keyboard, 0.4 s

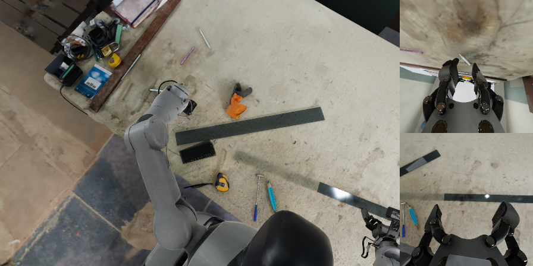R 675 1172 7, 27 61 75, 94 1 -35, 121. L -152 1341 547, -22 90 38, -57 20 -79, 28. Camera 1413, 0 96 27, 100 0 0

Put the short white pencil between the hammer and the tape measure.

L> a10 w15 i1 q2
